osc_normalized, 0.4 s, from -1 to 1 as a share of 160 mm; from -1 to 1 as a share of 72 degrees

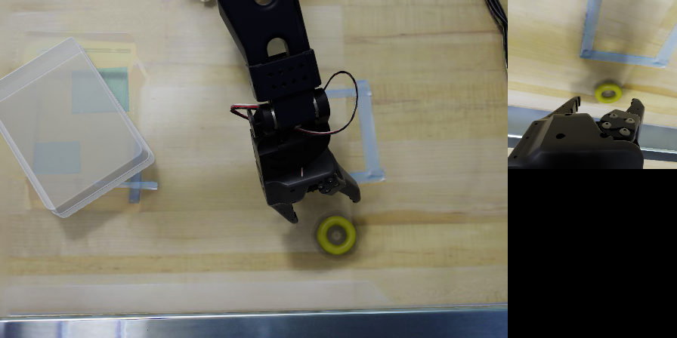R 269 90 43, 41 12 -90, -29 96 0, 55. Camera 351 46 702, -18 -2 -98, -2 100 -1

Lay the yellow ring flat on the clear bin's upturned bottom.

[0.051, 0.052, -0.003, 0.002, 0.000, 0.011, 0.06]
